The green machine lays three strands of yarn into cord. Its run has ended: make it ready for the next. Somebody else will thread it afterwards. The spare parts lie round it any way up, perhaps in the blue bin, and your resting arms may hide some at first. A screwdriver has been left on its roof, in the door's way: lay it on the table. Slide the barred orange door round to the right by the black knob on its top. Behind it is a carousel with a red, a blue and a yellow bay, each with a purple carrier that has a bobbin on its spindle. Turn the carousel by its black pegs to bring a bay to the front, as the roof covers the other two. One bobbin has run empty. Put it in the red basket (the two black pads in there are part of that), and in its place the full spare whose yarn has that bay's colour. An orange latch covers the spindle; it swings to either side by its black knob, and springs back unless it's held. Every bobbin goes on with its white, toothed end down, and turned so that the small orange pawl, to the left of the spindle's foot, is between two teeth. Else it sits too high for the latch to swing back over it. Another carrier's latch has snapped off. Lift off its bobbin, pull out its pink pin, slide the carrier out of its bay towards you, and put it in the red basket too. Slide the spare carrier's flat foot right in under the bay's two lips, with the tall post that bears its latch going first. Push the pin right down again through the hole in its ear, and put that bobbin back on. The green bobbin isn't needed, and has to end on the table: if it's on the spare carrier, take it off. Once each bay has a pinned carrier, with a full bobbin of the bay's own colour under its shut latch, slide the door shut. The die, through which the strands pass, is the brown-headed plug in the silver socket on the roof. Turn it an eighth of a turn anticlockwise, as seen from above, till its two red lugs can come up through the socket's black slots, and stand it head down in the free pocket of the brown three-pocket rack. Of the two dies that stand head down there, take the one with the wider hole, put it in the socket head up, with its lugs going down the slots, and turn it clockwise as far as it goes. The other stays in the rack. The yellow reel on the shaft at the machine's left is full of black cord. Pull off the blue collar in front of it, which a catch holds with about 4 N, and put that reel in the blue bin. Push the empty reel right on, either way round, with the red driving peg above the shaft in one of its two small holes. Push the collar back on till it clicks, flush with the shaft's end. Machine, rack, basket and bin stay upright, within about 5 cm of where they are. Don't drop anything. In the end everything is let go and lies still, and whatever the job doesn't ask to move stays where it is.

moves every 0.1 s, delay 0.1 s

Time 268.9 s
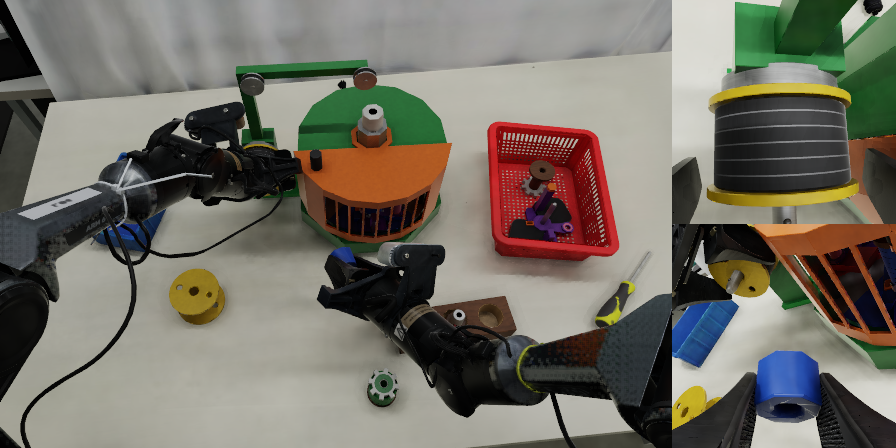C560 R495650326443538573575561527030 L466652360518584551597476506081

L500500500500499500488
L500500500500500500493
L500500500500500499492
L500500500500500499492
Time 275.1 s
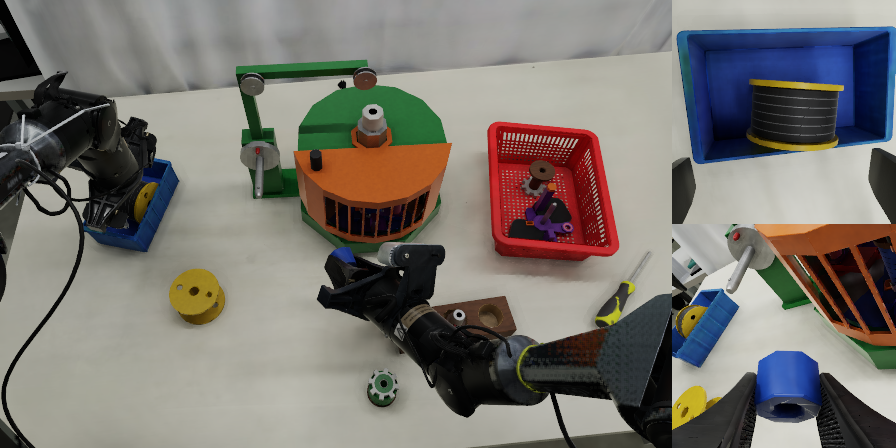C560 R495650326443538573575561527030 L419655353490597520519482596093

L542520432487485460500
L540517438489485462500
L538514444490486464500
L529509460494490473500
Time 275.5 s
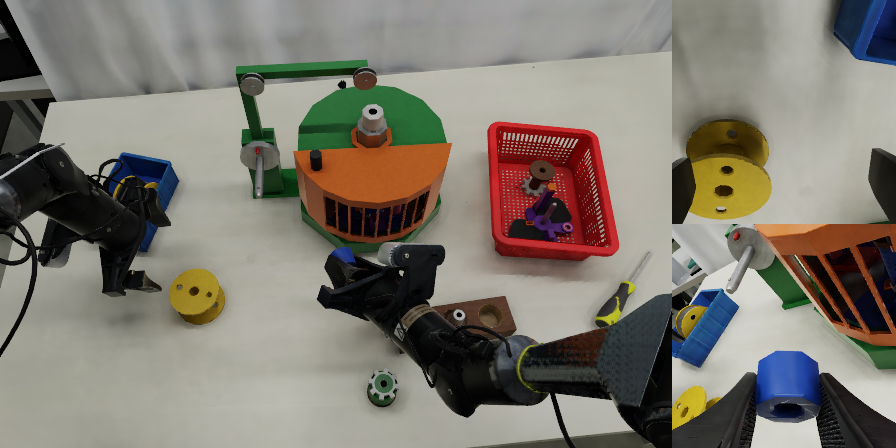C560 R495650326443538573575561527030 L431661330529595508495493600093

L521505473496493481500
L513501487499496490500
L507499495499497494500
L504499499500498497500
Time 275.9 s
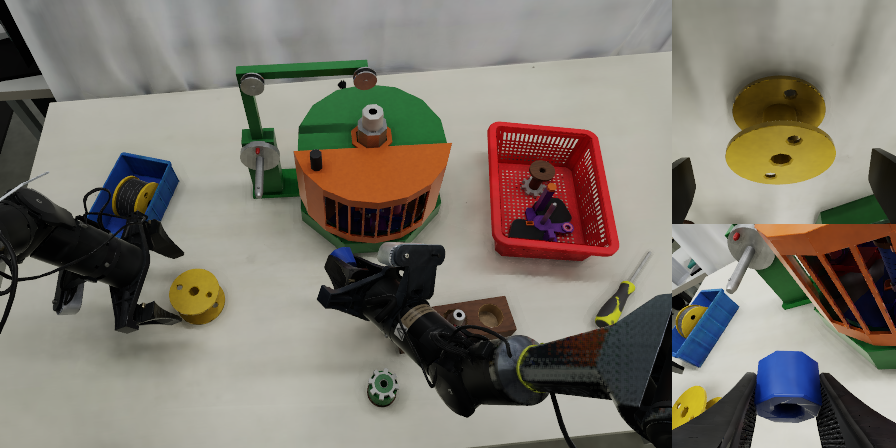C560 R495650326443538573575561527030 L437663321546588507487499599093

L503499499
L503499499
L503499499
L502500500
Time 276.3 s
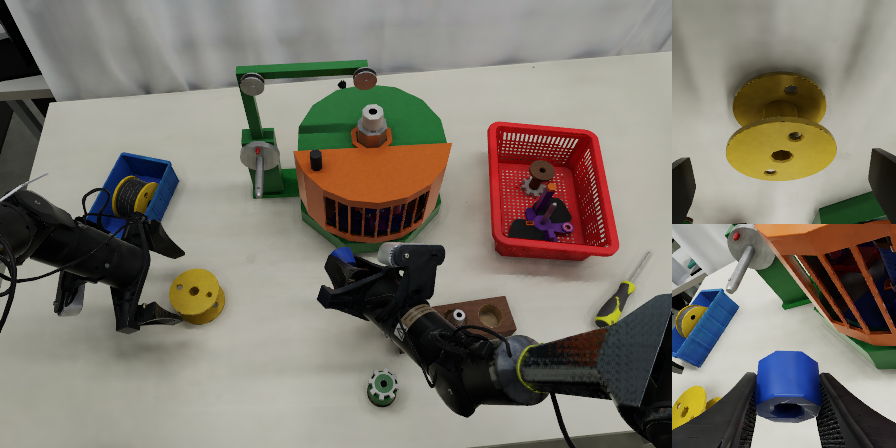C560 R495650326443538573575561527030 L438663321547588508486499599093

hold
hold
hold
hold
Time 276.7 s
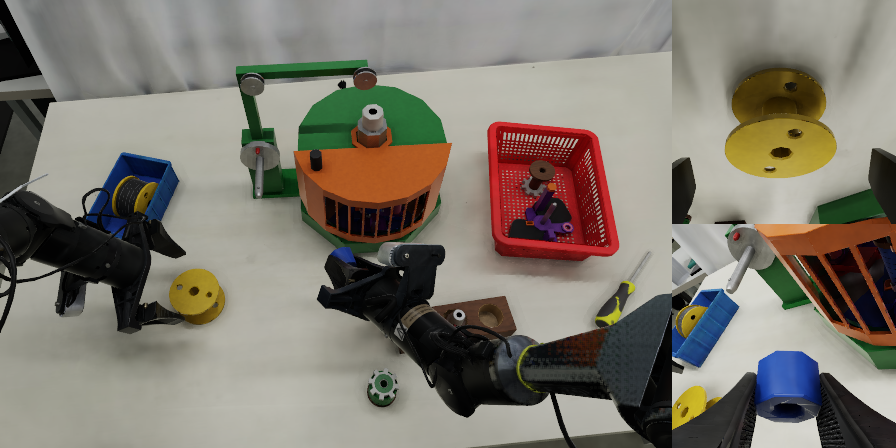C560 R495650326443538573575561527030 L438662321548587508485499599093

L503505500
L507510500500499499500
L510516502
L512522504
L511521504
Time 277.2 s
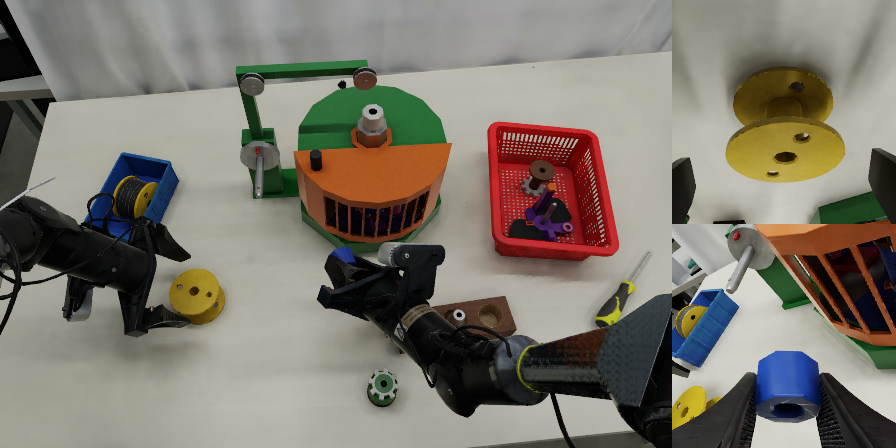C560 R495650326443538573575561527030 L440665321549587508484500599093

L509519504
L505512503
L503507502
L501504501
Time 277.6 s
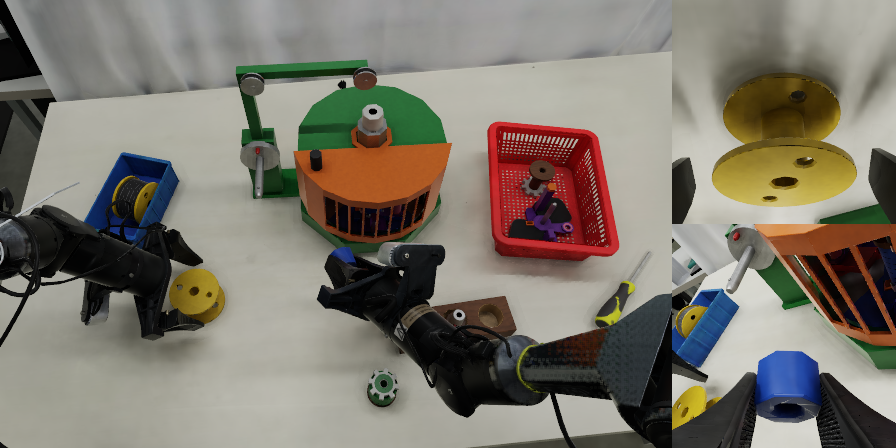C560 R495650326443538573575561527030 L443670322549587509484499599093

L501504501
L500504501
L500504501
L500503501
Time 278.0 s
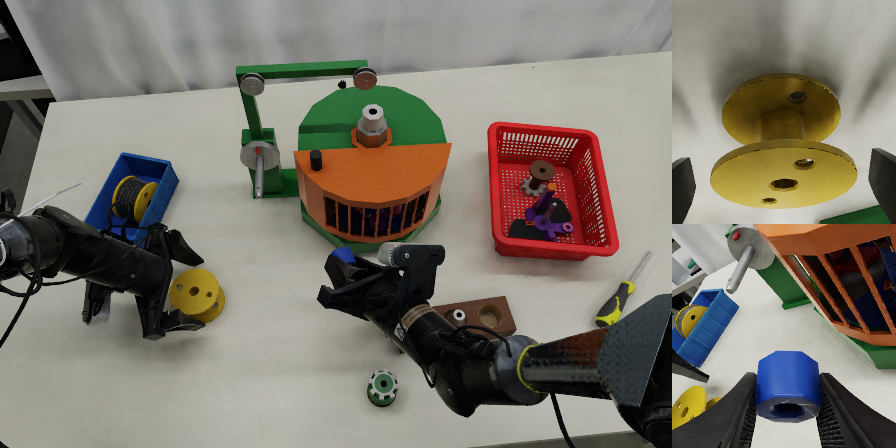C560 R495650326443538573575561527030 L443670322549587509484499599093

hold
hold
hold
hold
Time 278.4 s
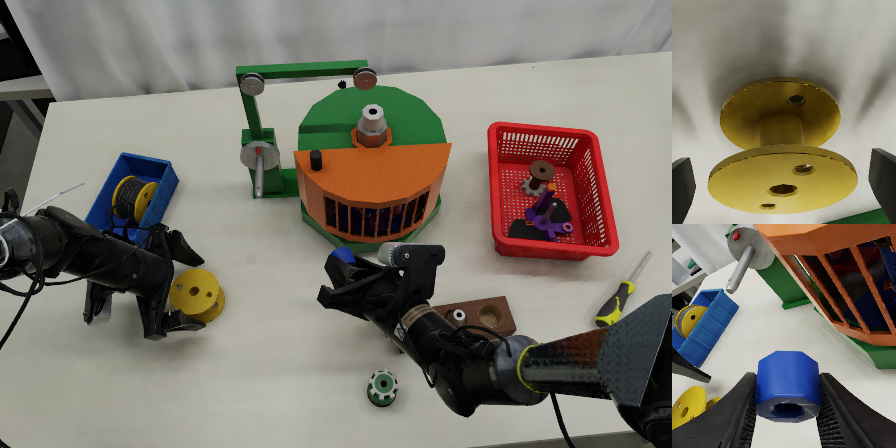C560 R495650326443538573575561527030 L443671322548587509484499599093

L500500500500500500470
L500500500500500500470
L500500500500500500484
L500500500500500500493
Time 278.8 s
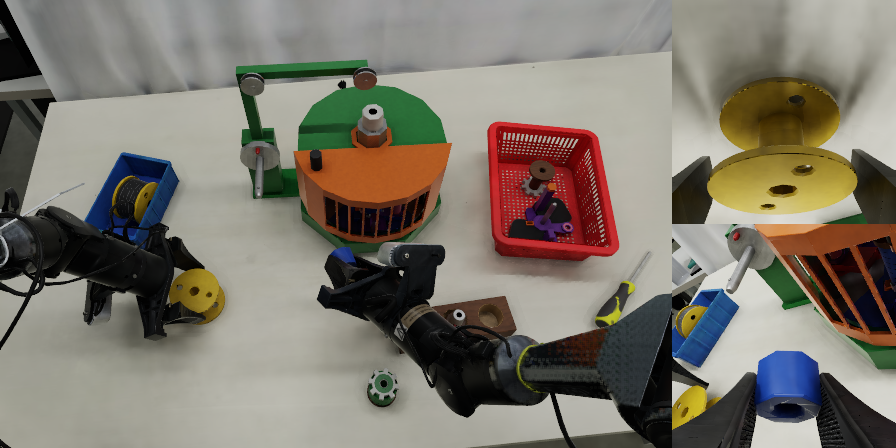C560 R495650326443538573575561527030 L443671322548587509484499599071

L500500500500500500492
L500500500500500500492
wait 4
L500492500
L500484500
L502477502504503503490
L504471505508508507490
L507475509513511510490
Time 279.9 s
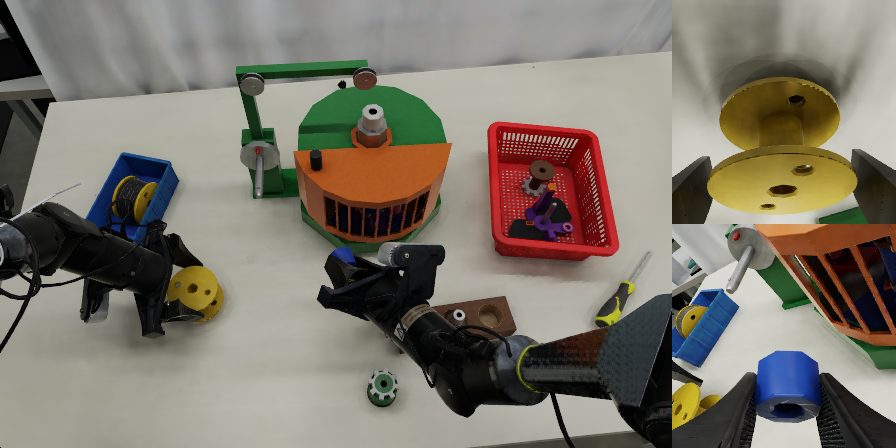C560 R495650326443538573575561527030 L443667322547588510485497599072

L508480512515512511490
L514487519523516514490
L520490527531520516490
L524492528536524518490
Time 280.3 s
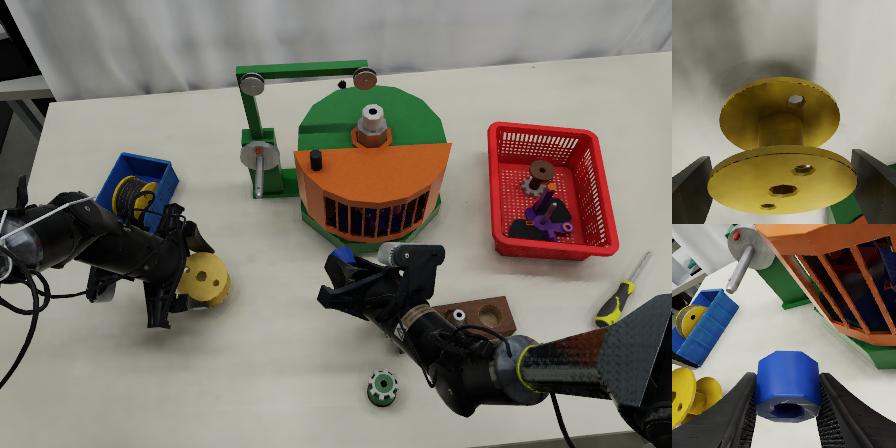C560 R495650326443538573575561527030 L448662325538591519503479598072

L525492526538526519490
L523488523538525521490
L520484521538523523490
L516479517537521526490
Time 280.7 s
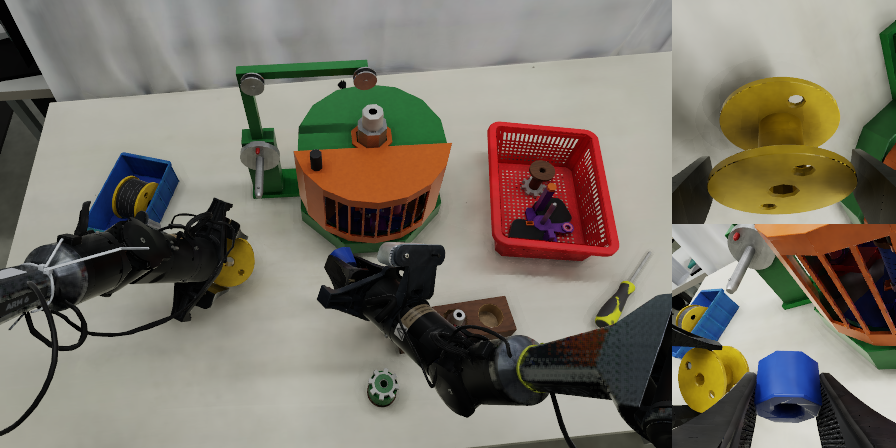C560 R495650326443538573575561527030 L457662333526585547544447573072

L514475514537520527490
L509473509536519530490
L506471506535517531490
L508475503535516528490
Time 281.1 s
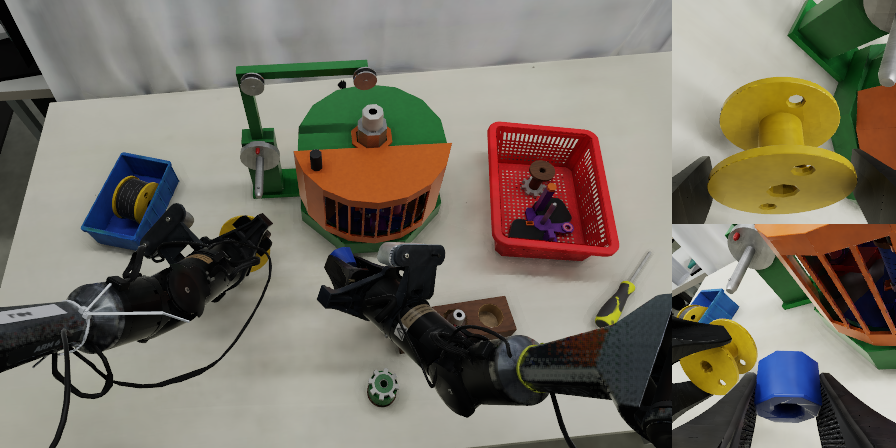C560 R495650326443538573575561527030 L462658335516572568573445541072

L512479502534515524490
L514483509527512516490
L515485517520510509490
L511487521512506503490
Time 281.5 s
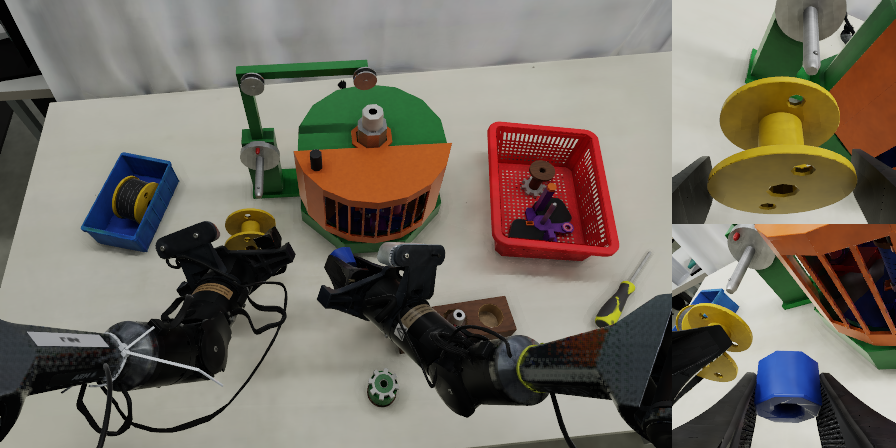C560 R495650326443538573575561527030 L465654336512552584591460512072

L507489523507503500490
L504489519505501499490
L502490513504501498490
L502492507503501498490
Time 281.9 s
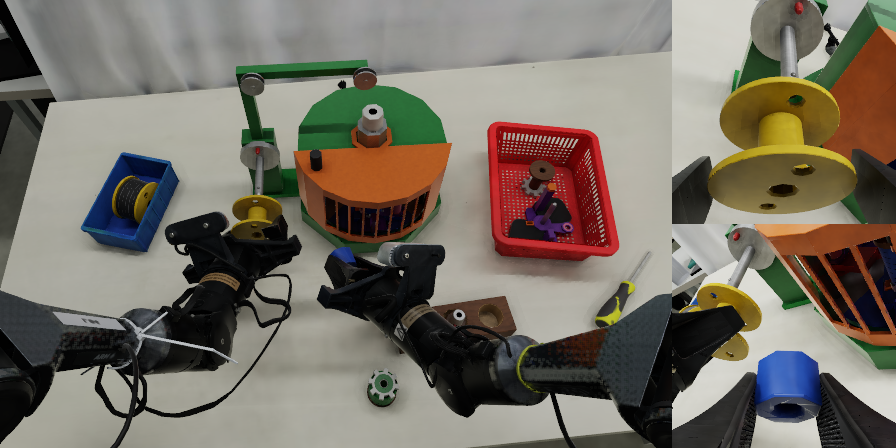C560 R495650326443538573575561527030 L466653340514548587592462506072

L502492506503501498490
L502492505
L502493505
L502493505
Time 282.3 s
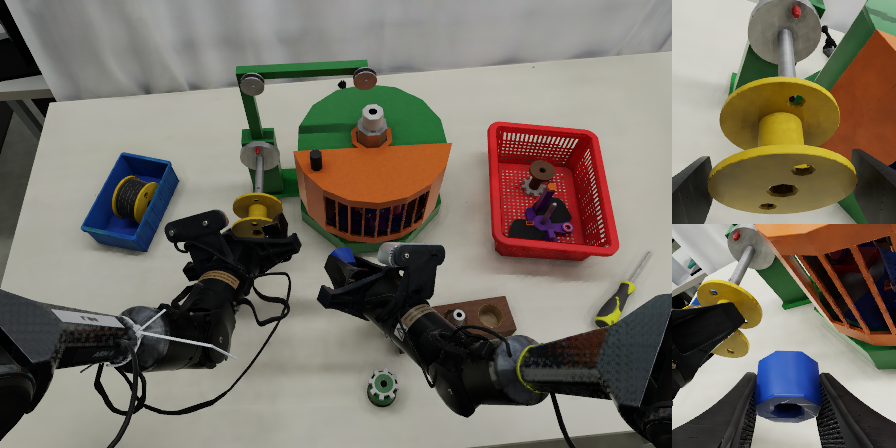C560 R495650326443538573575561527030 L466653341515547587592461505072

L501494504
L501496503
L500497501
L500498501
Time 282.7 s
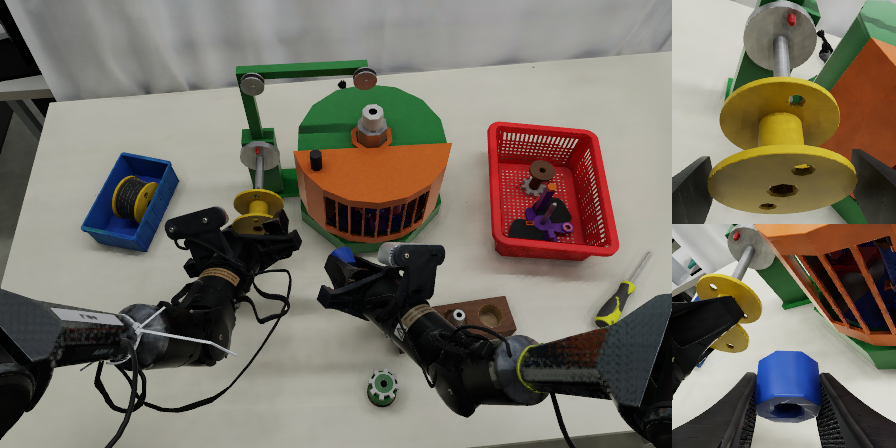C560 R495650326443538573575561527030 L466652342516546588592460504072

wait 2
L500499500
L500498500
L501497500
L501496501
L500497500
hold
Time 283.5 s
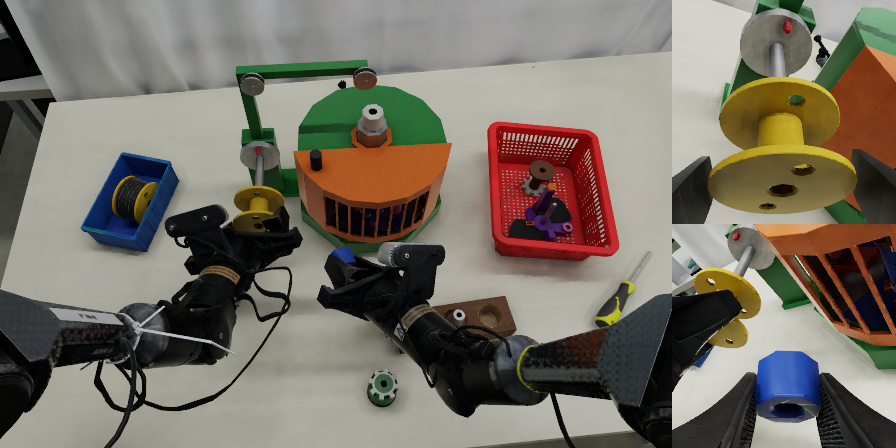C560 R495650326443538573575561527030 L467650343516545588591460504072

L499501501500499500490
L499501504
L499501507500498500490
L499502509
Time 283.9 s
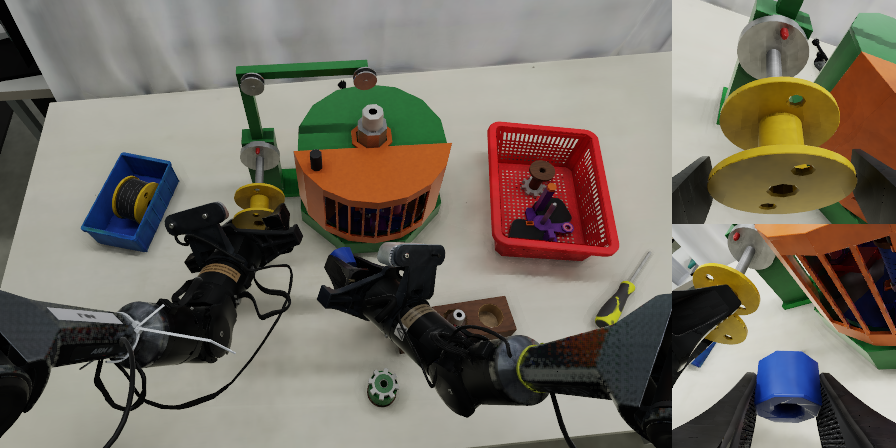C560 R495650326443538573575561527030 L467650343516544588591459504072

L499503508500498500490
L499501509
L500501506
L500500503
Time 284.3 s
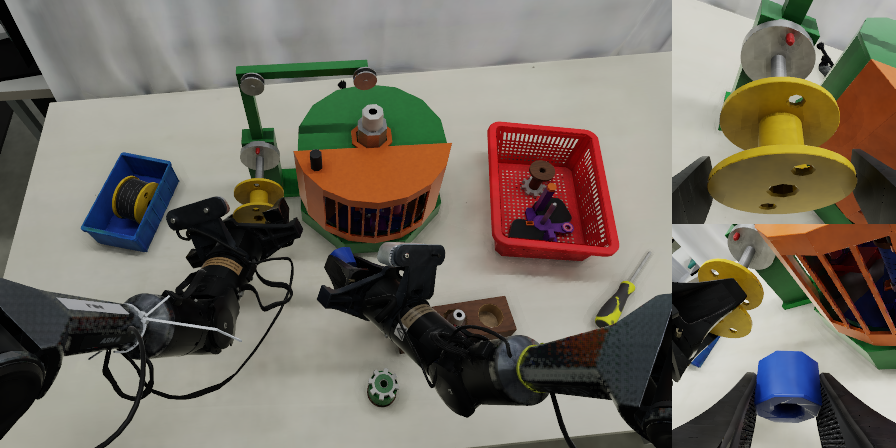C560 R495650326443538573575561527030 L467650346514544589591459506072

hold
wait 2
L500500505
L499500510
L499500515501501500490
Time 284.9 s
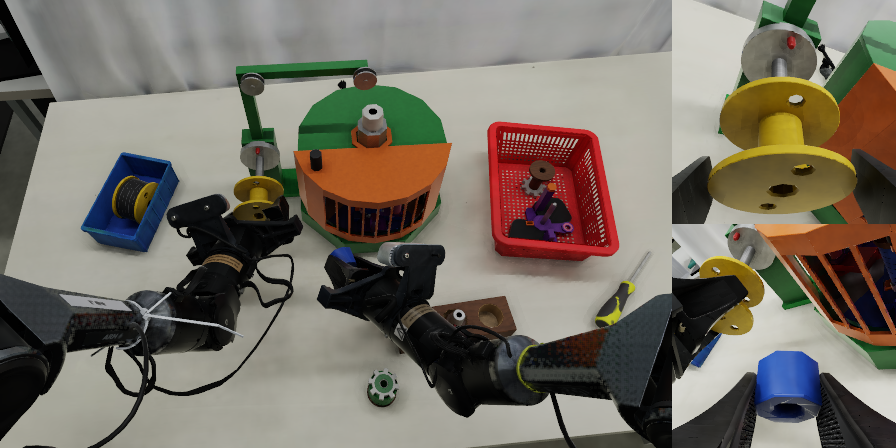C560 R495650326443538573575561527030 L466650347514544589591459506072

L499500518501502500490
L499499521
L499499522
L499499521
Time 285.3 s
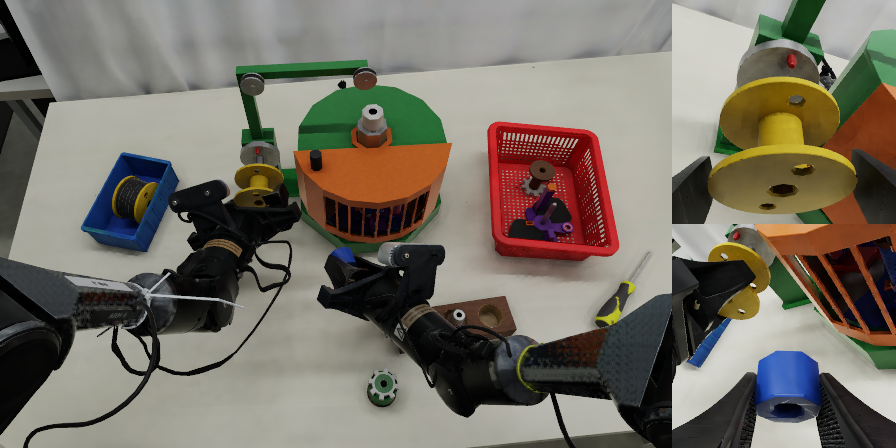C560 R495650326443538573575561527030 L466650353515543589591459504072

L499500519
L499500515
L499500512
L499500510
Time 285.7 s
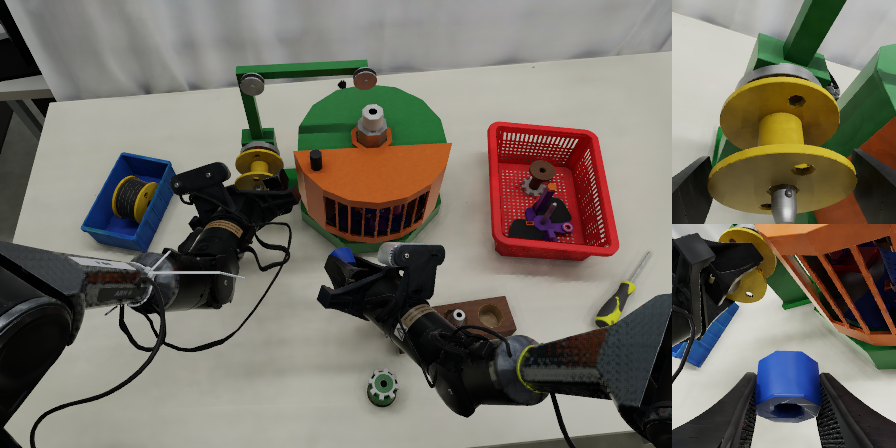C560 R495650326443538573575561527030 L466650359516543589591459504072

L499500508
L500500505
L500500503
hold
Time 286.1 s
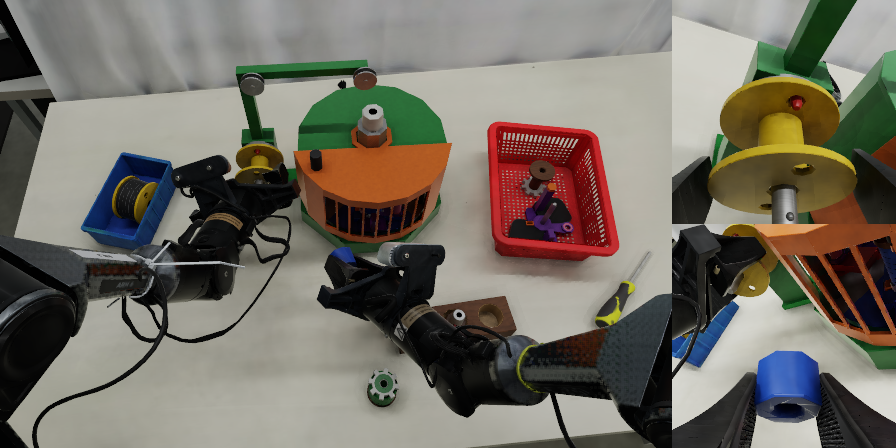C560 R495650326443538573575561527030 L465650361516543589591459503072

hold
hold
hold
hold
hold
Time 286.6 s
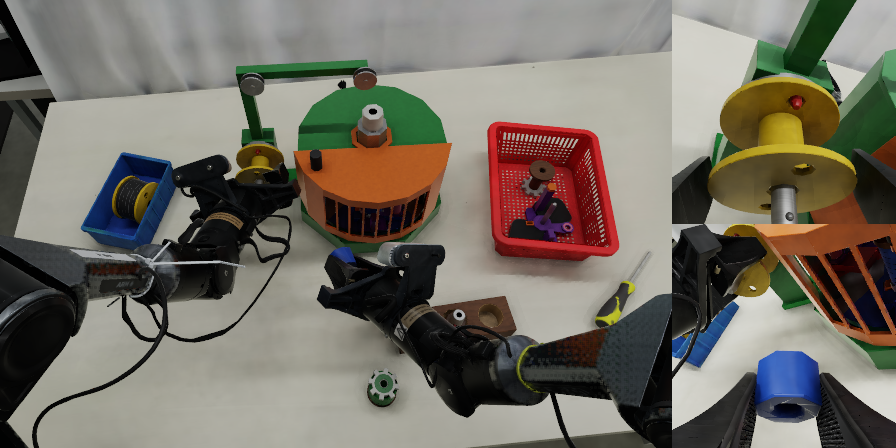C560 R495650326443538573575561527030 L466651361516543589591459504072

hold
L499500501501500500516
L499500501501500500516
L499500500500500501511
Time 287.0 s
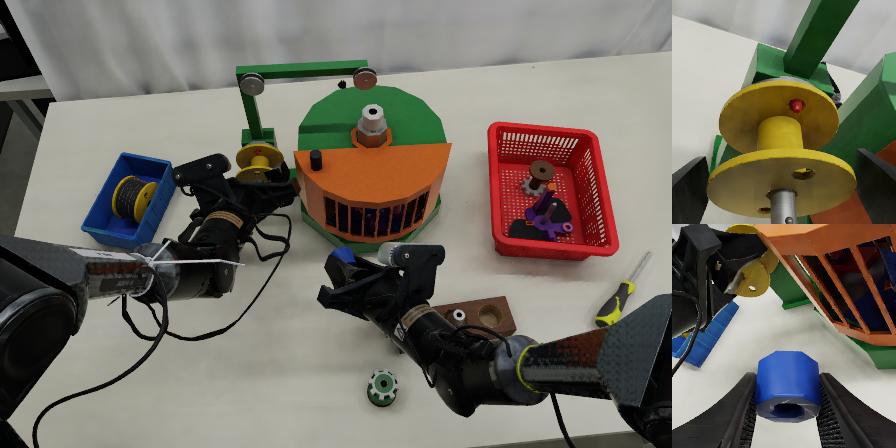C560 R495650326443538573575561527030 L465650362516542589591459504081

L500503497
L501504496
L501504496
L500504497
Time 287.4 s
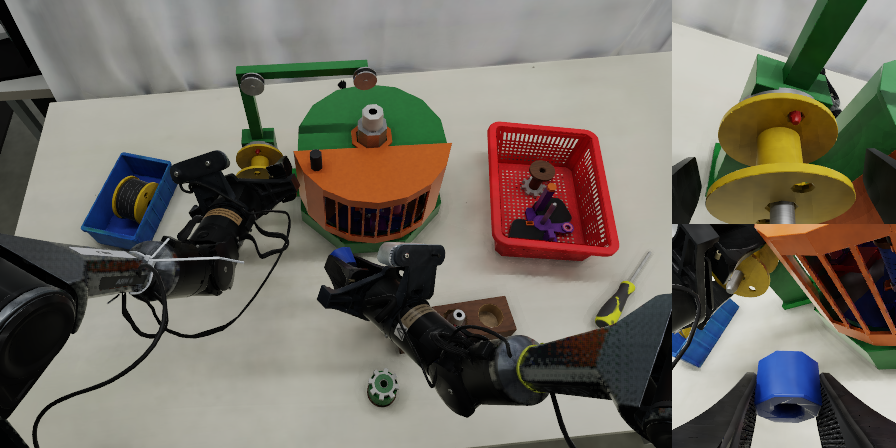C560 R495650326443538573575561527030 L465649363516541590591459503087

L500504497
L500504497
R494498506500502501490 L498500491
R488497512501504502490 L497495484
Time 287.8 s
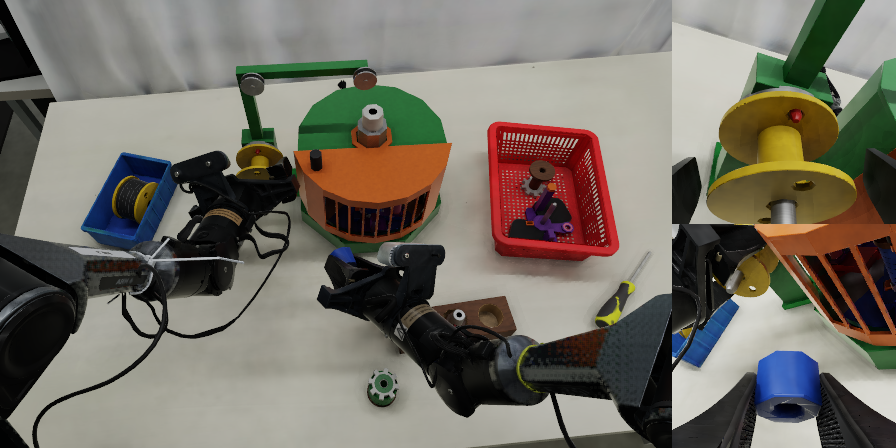C560 R495649326443538573575561527030 L465650362516542589591459503087

R469495526501510504490 L490478481503503499500
R454498537500515506490 L485463481508506498500
R442504536497518507490 L478452487512511498500
R437512530493518508490 L474448493514514499500
